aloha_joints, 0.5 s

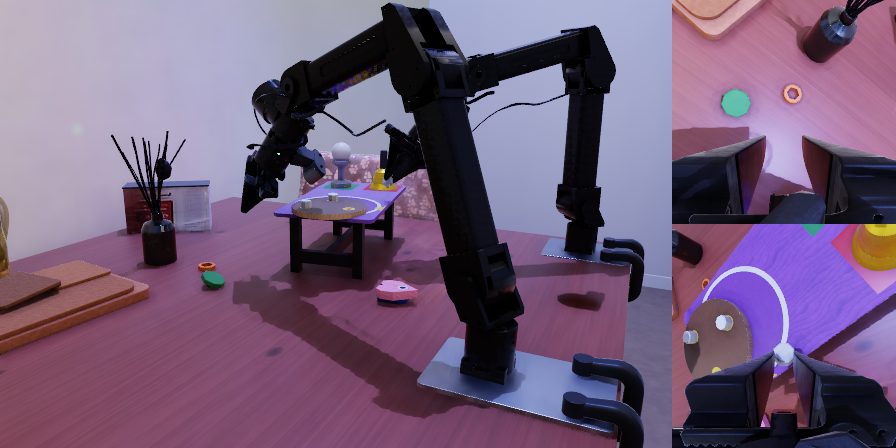R joints 45 92 77 -41 13 -112, 317 -38 171, 55 24 -80, -30 -83 -46, 18. L joints -18 112 93 -40 -13 124, 482 204 144, 55 9 -83, 58 -75 31, 32. Camera -182 944 362, 52 -81 -25, -84 -54 0
[-0.310, 1.955, 1.623, -0.701, -0.234, 2.170, 0.36, 0.789, 1.599, 1.342, -0.707, 0.221, -1.954, 0.20]

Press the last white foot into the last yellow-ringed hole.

[-0.310, 1.954, 1.623, -0.701, -0.235, 2.170, 0.37, 1.035, 1.887, 1.600, -0.530, 0.509, -2.605, 0.00]
